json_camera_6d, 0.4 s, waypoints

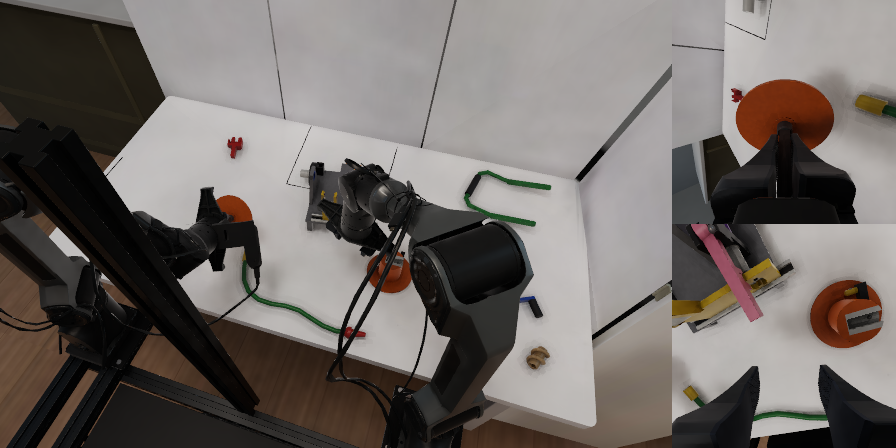R 35 36 812, -3 42 91, 81 55 -23, 53. L -233 -6 856, 3 -24 97, 7 97 24, 10. Camera 799, 0 -57 -82
{"right": {"position": [0.035, 0.036, 0.812], "rotation": [0.592, -0.724, 0.353, 0.805, 0.548, -0.227], "gripper": 0.053}, "left": {"position": [-0.233, -0.006, 0.856], "rotation": [0.997, -0.058, -0.044, 0.067, 0.969, 0.238], "gripper": 0.010}}

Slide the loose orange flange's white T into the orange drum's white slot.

{"right": {"position": [0.009, 0.025, 0.813], "rotation": [0.812, -0.435, 0.389, 0.565, 0.750, -0.343], "gripper": 0.049}, "left": {"position": [-0.212, -0.001, 0.848], "rotation": [0.995, -0.023, -0.096, 0.057, 0.927, 0.371], "gripper": 0.000}}
